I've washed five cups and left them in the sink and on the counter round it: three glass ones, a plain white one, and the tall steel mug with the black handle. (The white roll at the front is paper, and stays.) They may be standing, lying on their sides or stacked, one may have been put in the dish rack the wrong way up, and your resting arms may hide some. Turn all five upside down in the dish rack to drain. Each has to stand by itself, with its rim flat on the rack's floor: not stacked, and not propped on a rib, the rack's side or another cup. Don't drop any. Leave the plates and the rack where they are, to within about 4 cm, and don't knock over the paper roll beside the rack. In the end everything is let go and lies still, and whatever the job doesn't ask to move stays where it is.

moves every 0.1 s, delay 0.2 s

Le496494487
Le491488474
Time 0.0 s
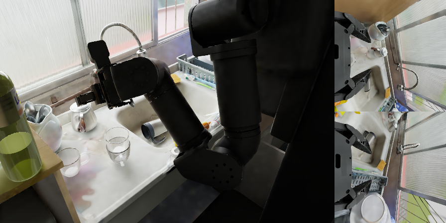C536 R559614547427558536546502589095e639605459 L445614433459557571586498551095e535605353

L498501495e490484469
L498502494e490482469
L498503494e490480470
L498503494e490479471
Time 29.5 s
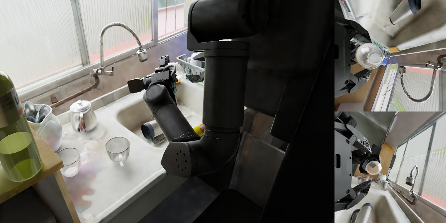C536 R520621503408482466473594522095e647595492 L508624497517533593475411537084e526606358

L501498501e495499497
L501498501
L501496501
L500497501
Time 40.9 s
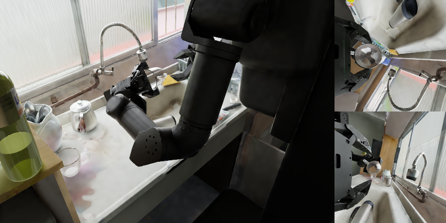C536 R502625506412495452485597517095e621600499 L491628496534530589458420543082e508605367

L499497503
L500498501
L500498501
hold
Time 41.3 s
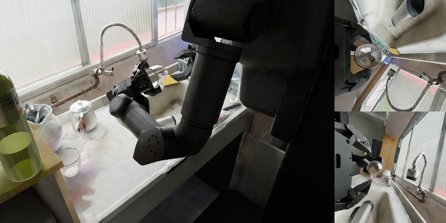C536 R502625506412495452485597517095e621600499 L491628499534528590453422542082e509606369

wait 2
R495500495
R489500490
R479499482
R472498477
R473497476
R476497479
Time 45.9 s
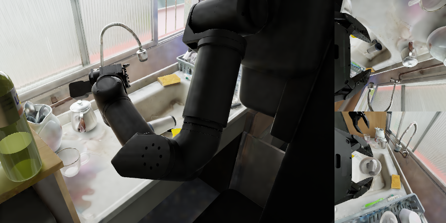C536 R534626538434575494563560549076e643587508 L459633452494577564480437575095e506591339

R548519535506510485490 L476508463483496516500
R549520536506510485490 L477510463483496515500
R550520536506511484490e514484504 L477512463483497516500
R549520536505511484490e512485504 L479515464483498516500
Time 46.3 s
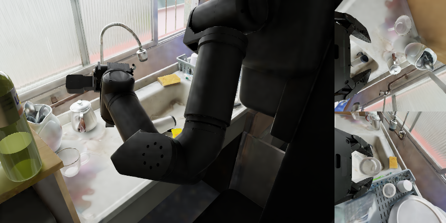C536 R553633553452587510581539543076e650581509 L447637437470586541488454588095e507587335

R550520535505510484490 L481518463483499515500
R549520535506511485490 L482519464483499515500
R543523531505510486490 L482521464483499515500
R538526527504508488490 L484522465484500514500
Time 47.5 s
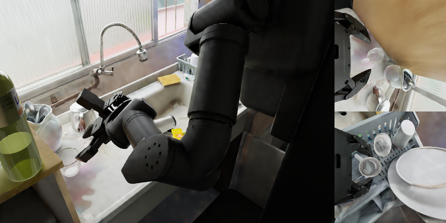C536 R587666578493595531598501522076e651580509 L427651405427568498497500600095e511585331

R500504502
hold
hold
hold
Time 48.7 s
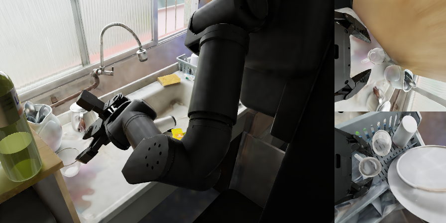C536 R587669578493595531598500521081e650582509 L426653404427568498497500600095e510586332

R500492500 L478519500
R500485500 L479517500
R500470498 L483514500
R501458496 L486511500
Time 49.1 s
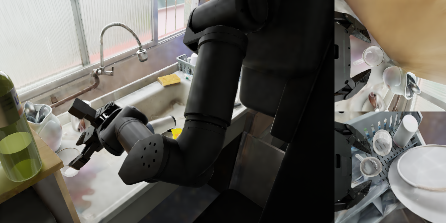C536 R587667578493595530598500521095e650581509 L419660404427568498497500600095e508589335

R496451491500498502500 L490506501
R492450485500497504500 L494504501
R482458473499496508500 L497502501500500500460
R474466464499496512500 L499500500500500500460
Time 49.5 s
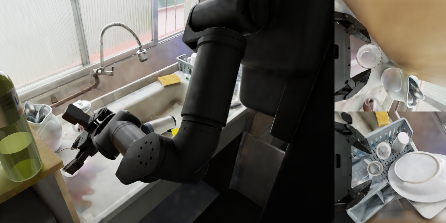C536 R586650574491595529598503522095e655577508 L414664404427568498497500600095e507590338

R469473457498496514500 L499499501500500500460
R467475453497495514500e512504481 L499500501500500500460
R466475453497495514500e511503483 L499499501500500500460
R467474454497494514500 L499499501500500500460
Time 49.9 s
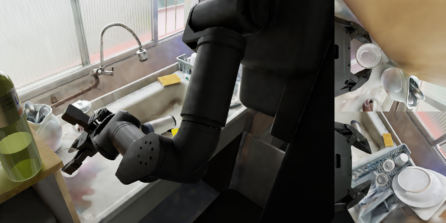C536 R574636560472592526594521527095e660578502 L414665404427568498497500600082e507591339

R465474453496495515500 L499493500
R465473454497495515500 L500487500
R465474454497494515500 L499471500
R466475456497495516500 L498459500
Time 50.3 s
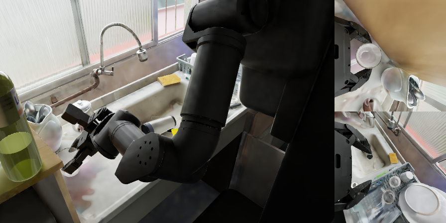C536 R559625541452585520585541533095e662582494 L414663405427569498497500600082e506590338

R469478460497494517500 L503452506503501500490
R472482462497493518500e499512476 L510452511506502499490
R476487467497492518500e499511474 L525464521512504498490
R480491470497491518500 L535474530517505496490
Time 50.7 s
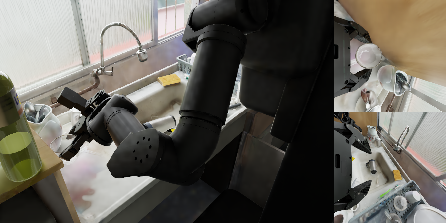C536 R545615524431571511569561538095e660588485 L416648406429570500497497600082e505586334

R483496477497491520500 L545484534519505494490
R485500481497490521500 L544484535520505495490
R487502483497490522500 L547486536521505494490
R487500484498490522500 L546485535520505494490
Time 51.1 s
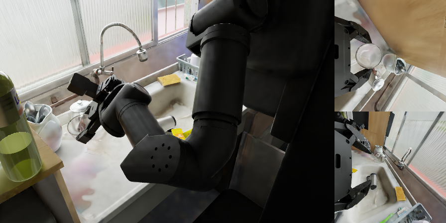C536 R535611512412548497542579545095e657593474 L431638420434571523504472596082e514584329

R487499485497490521500 L546485536520505494490
R487499485497490521500e494504498 L546485537520505493490
R489501486498492518500e500500504 L548486537520505493490
R492504486499492513500 L547485537520505494490e535504504
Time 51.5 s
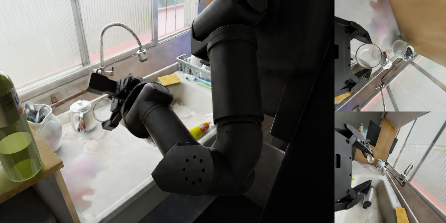C536 R530610505403516482506588546095e651599467 L449631435443566549507445583082e527586327

R494503490499494508500 L547487536520506493490
R495501495499497505500 L546487536521506493490
R498500498500499503500 L545488536520506492490
L545490536520506491490
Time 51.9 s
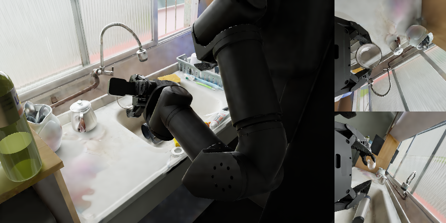C536 R527611501404499472486588545095e650599469 L468625451453552572507421562082e539587329

L542491537520506491490
Re505497505 L542494537520506490490
Re505497505 L539493538521507490490
R501502499 L538494538521508489490
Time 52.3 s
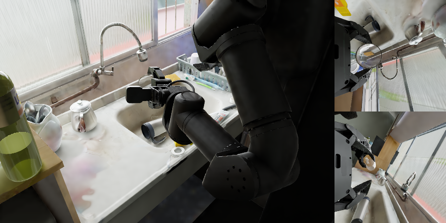C536 R526611500404497472484588545095e650599469 L486620466466532588501406535082e547590332

L536494537520507489490
L536494538520507489490e488519521
L532494535519507491490e483518520
L528496530516507493490
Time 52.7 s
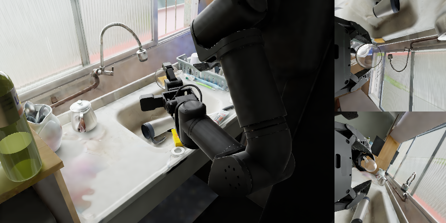C536 R526611500404497472484588545095e651599470 L502617482479508597487401505082e548595340

L519497521511505495490
L512497514506503496490
L505497506503501498490e491503503
L502497502e491501499
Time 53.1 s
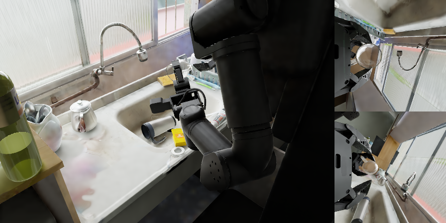C536 R526611500404497472484588545095e651599470 L512616492486490599477403487082e544601347

hold
hold
hold
hold
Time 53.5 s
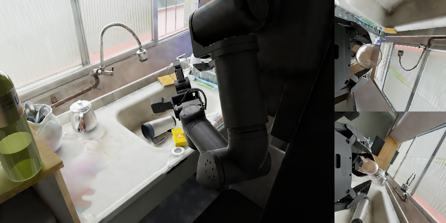C536 R526611500404497472484588545095e651599470 L513616493487489598476404486082e542602348

R494501495
R488503490
R479503483
R472502478
R472500478
R476500481e491504501
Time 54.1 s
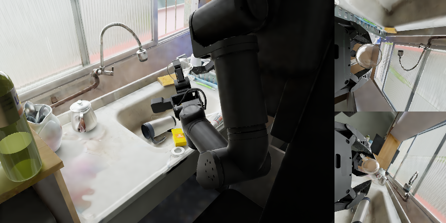C536 R521614496404498472486588545095e648600468 L513615493487489598476404486082e542602348

R483499488e498501506
R491502490
R496500496500499500460
R498500499500500500460
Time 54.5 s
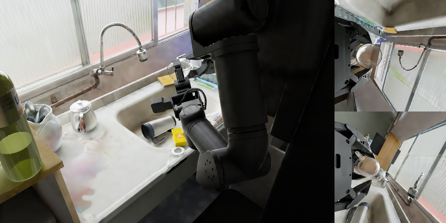C536 R512614489404497472484588545095e645602467 L513615493487489598476404486082e542602348

R499499500500500500460
R499498499500500501460
R499498499500500501460
R499498499499500501460
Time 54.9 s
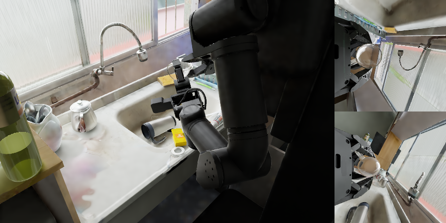C536 R512615489404498472485588545076e644602467 L513615493486488598476404485082e542602348

R500498499
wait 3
L501500500500500500514
L501500500500500500513
L500501500500500500511
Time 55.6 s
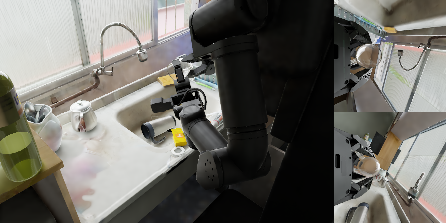C536 R511615489404497472485588545077e644602467 L512615493486488598476404485082e542602348

L499502500500500500507
hold
hold
hold
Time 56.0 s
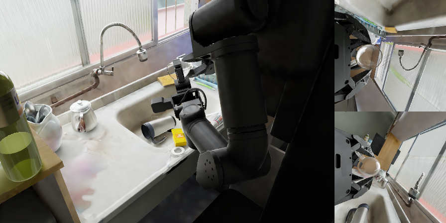C536 R511614488404496472484588544077e644602467 L513615493487488598476404485094e541602348

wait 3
R505501504501500499490 L499501494
R509502508 L498502489
R522504518502500500490 L496506475
R532506526503500500490 L495508463
R541511536504501498490e527482518 L495515464497503504500
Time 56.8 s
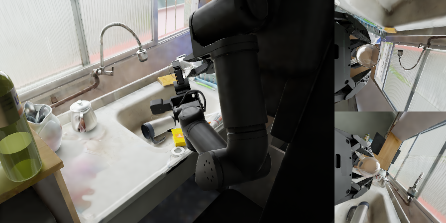C536 R514614491404497471484588545077e646601469 L512615490487487598476404484095e540600345

R546511539505500498490 L496517470496507508500
R549512540505500498490 L494518485496511514500
R549512541505501498490 L495521498495514517500
R548512540505501498490 L493518505495514519500
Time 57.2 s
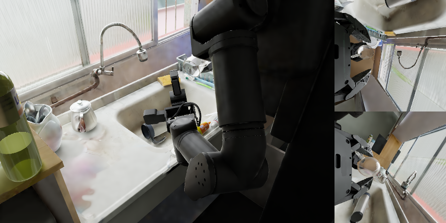C536 R531616504404499471483585550077e656594475 L510621477495489599483402489095e533595337

R547512539506501497490 L492518506496515519500
R544514537508501495490 L494518506496515519500
R541515535509501493490 L493518506495515519500
R536516531510502491490 L495517506495515519500
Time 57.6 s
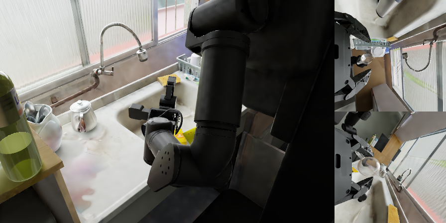C536 R550621519404504471486581557077e663587480 L509629478518498598508400496095e516595340

R533516529512502489490 L493517506496515519500
R529518524515502486490 L495517506496516518500
R526519523516502484490 L494518507495515519500
R523518519517501484490 L492517507496515519500
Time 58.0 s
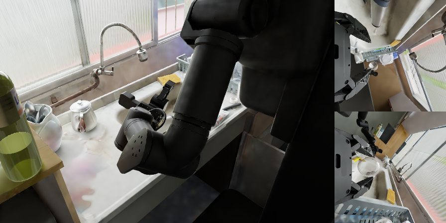C536 R564628531406522476499571570077e669580484 L507637480539512591534406498095e502594347

R522519519518502484490 L493516506497516518500
R521519518517502483490 L491517505497515518500
R522519517517502483490 L490518505497515518500
R513510509510500490490 L494510503498509511500
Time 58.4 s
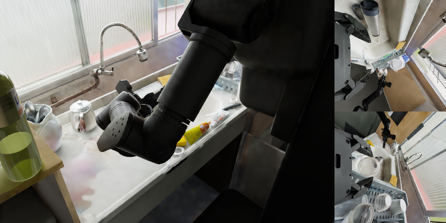C536 R574636540414550488516549585077e673574483 L505646481552530580558419493095e491592356

R503502500502499498490 L497500503500502503500
hold
L502501499
L502501499
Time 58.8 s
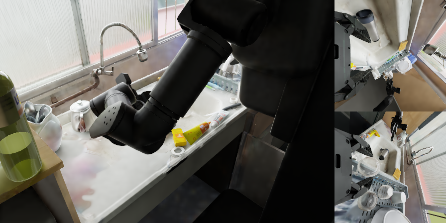C536 R578640544420560495522537590077e675571482 L503649483556538573567426488095e486591362

L501501499
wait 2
Re495512492
Re489524485
R497497501e485529482
R497497502e482530483
Re483526486
hold
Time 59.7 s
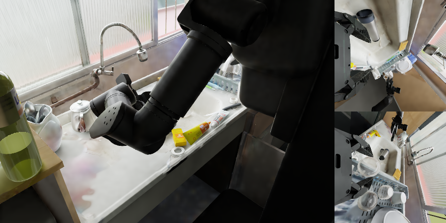C536 R579640543421561494521536591077e672577479 L503649482556538573567426488095e486591361

hold
R502501499
hold
hold
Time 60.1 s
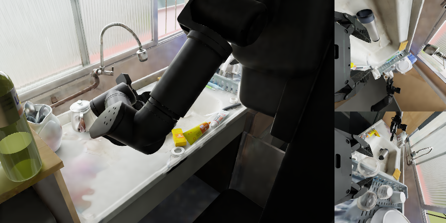C536 R578640544420560495522536591077e669582476 L503649482556538573567426488095e486591361

R502502502502501498490 L500501500500502502500
R505504504503501496490 L499502499500504504500
R510508508507501493490 L496502499499508508500
R515512513511501489490 L494504498498512512500
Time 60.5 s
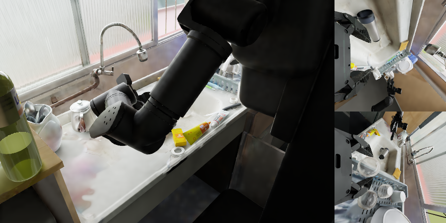C536 R579640544421561496523535591077e668583475 L503650482557540572568427487095e486591362

R517515515514501486490 L493504498499515515500
R519518517515501484490 L492505498499517517500
R515525510511501488490 L492507498499517518500
R511531505508501491490 L491509500499517518500
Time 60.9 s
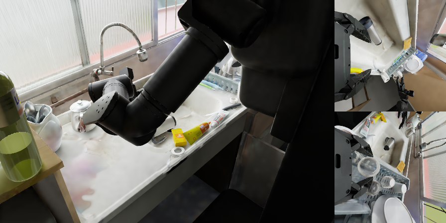C536 R585645552433573511530513595077e670581475 L501653480560552561576440475095e481588367

R507537500504501495490 L490514500499517518500
R503539497 L489516503500516519500
R502534497 L488522504501515519500
R501527498 L488525505501516518500
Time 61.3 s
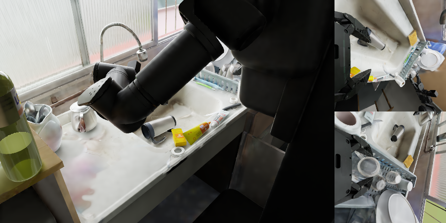C536 R588657554441578520531500595077e670581474 L497658479557569545581461456095e476584374

R501517499 L486530506501516518500
R501512499 L485532508502515519500
R500506500 L485533507502514519500
R501503499 L486532507502514518500
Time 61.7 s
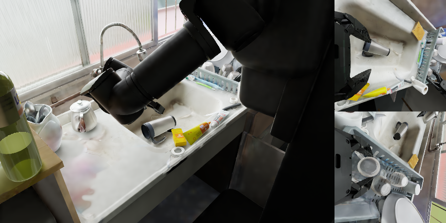C536 R589667554441579519532500595077e668584473 L491670482545582536577485438095e474584381

R502503498 L488527506501511515500
R502503498 L489522505500509513500
R502503499 L492514504500507509500
R502503499 L495508503501504505500
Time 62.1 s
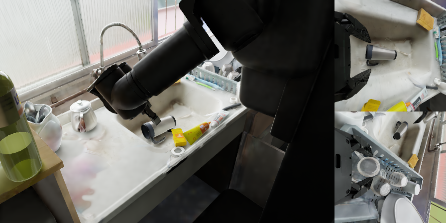C536 R588667554441578520531500595077e668584474 L486682484530590531565504425095e475585387

R502503498 L495503501e503503500
R502503499 L497501500
R502503499
R502503499
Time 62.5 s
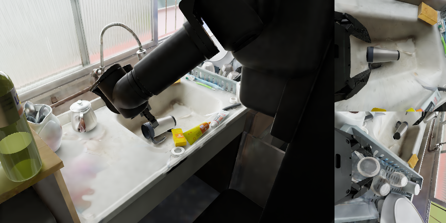C536 R588667554441578520531499595077e668584473 L485685485526592531561509421095e476585389

R502503499
R502503499
R502503498
R502503498
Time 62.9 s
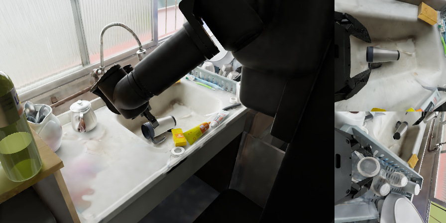C536 R588667554441578520531500595077e668584473 L485685485526592531561509421095e476586389

R502502499499500499519 L500505502499501499500
R502502499499500499519 L501510504
R502502499500500499516 L501518508499502499500
R500500500500499500509 L503525511498503498500
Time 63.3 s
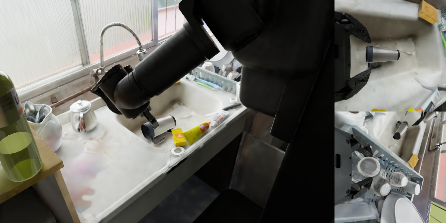C536 R588667554441579520532500595081e668584473 L485687485527592530561508421095e477587391

R501494499 L504527510
R503488500 L503525509
R505473500 L503521506
R507461498 L503517504
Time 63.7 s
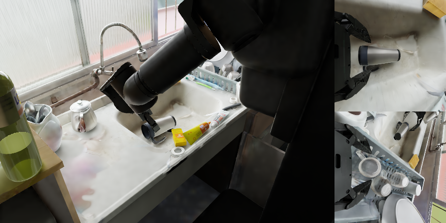C536 R589666553442579519531500595095e668584473 L487696490530591528558506419095e482589400

R503457497499499502500 L503512502
R498459495497499504500 L502508501
R483472494492497508500 L500504500500500500460
R469485493488496512500 L500502499500500500460
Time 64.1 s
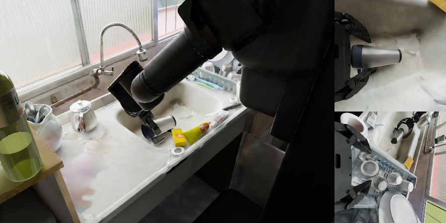C536 R590652552440578516531504595095e671580473 L488702492530591528559506419095e486591406

R461494494485495513500 L500501499500500500460
R456497493483494515500 L500500500500500500460
R454492495483494515500 L500500500500500500460
R454486495484494514500 L500501500500500500460
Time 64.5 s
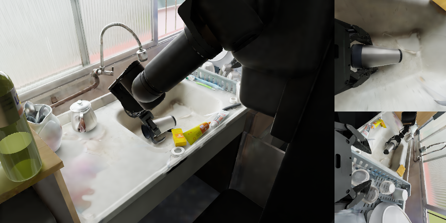C536 R578647547426568497522528594095e668582479 L488702492530591528559505419074e487591406

R454476496484492512500 L500494500500500500460
R455470496484491512500 L500488499
R454461498485490511500 L504473504499499495490
R455457497484489510500 L507461509498497491490
